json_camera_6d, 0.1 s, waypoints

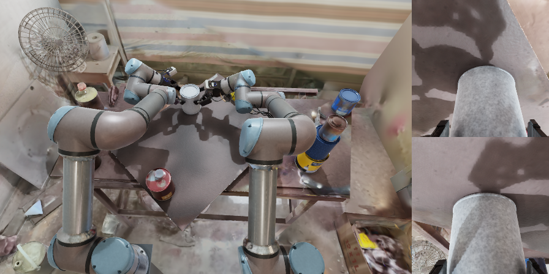R -51 -211 1276, -82 19 55, -19 80 -56, 87. L -118 -211 1274, 68 33 66, -16 -81 56, 87. Camera 1061, 3 -57 -82
{"right": {"position": [-0.051, -0.211, 1.276], "rotation": [0.543, 0.566, 0.620, -0.192, 0.803, -0.564], "gripper": 0.087}, "left": {"position": [-0.118, -0.211, 1.274], "rotation": [-0.717, 0.484, 0.501, -0.155, -0.813, 0.562], "gripper": 0.087}}

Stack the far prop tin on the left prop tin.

{"right": {"position": [-0.051, -0.211, 1.276], "rotation": [0.545, 0.563, 0.621, -0.187, 0.804, -0.565], "gripper": 0.077}, "left": {"position": [-0.118, -0.211, 1.274], "rotation": [-0.717, 0.483, 0.502, -0.155, -0.813, 0.561], "gripper": 0.076}}
